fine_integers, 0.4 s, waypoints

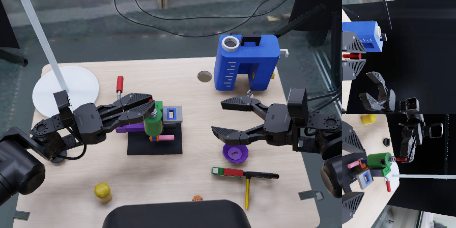R 458 -141 186, 39 85 -34, 91 -42 0, 73. L 487 29 222, 36 -93 0, -93 -36 -1, 12. Camera 19 0 906, 54 -3 -84, -5 -100 0
45805,-14141,18632,-18222,-11638,-12736,7283,48681,2909,22204,14673,-10168,14790,1244

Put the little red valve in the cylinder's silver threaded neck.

45797,-14129,18636,-18212,-11640,-12750,7444,48640,2942,21651,14791,-10196,14672,0
